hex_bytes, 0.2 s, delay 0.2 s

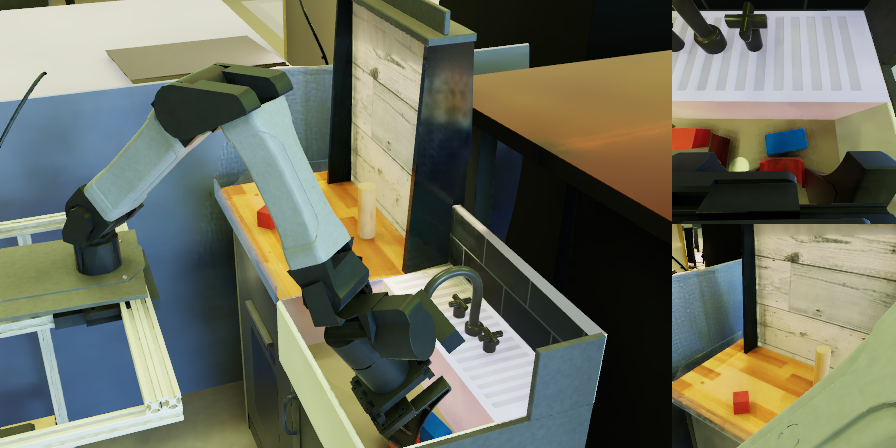R 75 739 801, 52 83 22, 36 2 -93, 56. Camera 761, 0 48 88, 100 0 0

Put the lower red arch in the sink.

7FC7FB8007FC7FB807081
